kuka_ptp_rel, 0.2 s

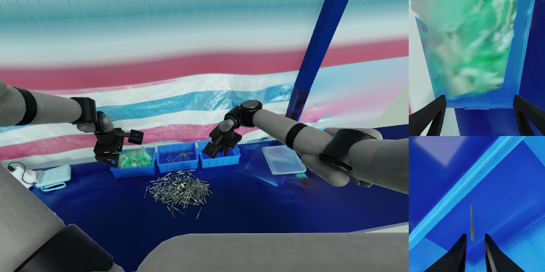R joints -37 4 -41 -57 -61 -22 -75, 564 -15 21, 0 0 -100, 60 80 0, 18. L joints 55 149 43 -95 48 9 -49, 505 365 65, -1 0 -100, -100 -9 1, 69. Torso joints 658. Base. Camera 63 62 618, 70 0 -71, -1 -100 0

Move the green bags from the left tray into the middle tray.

R: PTP_REL {A1 -0.67, A2 2.31, A3 -0.71, A4 -5.16, A5 3.44, A6 1.52, A7 -2.54}
R: GRIP(19.0)
L: PTP_REL {A1 0.00, A2 0.00, A3 0.15, A4 0.00, A5 0.10, A6 0.00, A7 0.06}
L: GRIP(69.7)
